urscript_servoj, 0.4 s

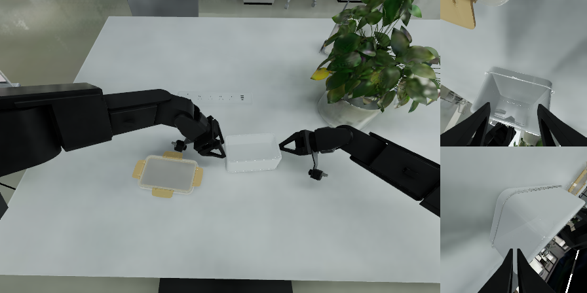R joints -27 42 55 -78 90 -13 -42, 518 -164 60, 19 74 -64, -35 66 66, 5. L joints 56 -25 -93 67 -116 40 32, 511 25 61, -17 -59 -79, 96 7 -25, 55. Torso joints 41. Base. Camera 221 27 591, 49 0 -87, 1 -100 0
servoj([-0.4633, 0.7395, 0.9584, -1.3647, 1.5768, -0.2316, -0.7287]) # right
rq_move(243) # right
servoj([0.9830, -0.4301, -1.6207, 1.1614, -2.0296, 0.6954, 0.5584]) # left
rq_move(114) # left
set_torso([0.041])
set_base([0.000, 0.000, 0.0000])

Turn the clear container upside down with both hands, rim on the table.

servoj([-0.4531, 0.7729, 0.9597, -1.3923, 1.5441, -0.2552, -0.7520]) # right
rq_move(141) # right
servoj([1.0161, -0.4977, -1.6583, 1.2500, -2.0049, 0.6964, 0.5521]) # left
set_base([0.000, 0.000, -0.0004])
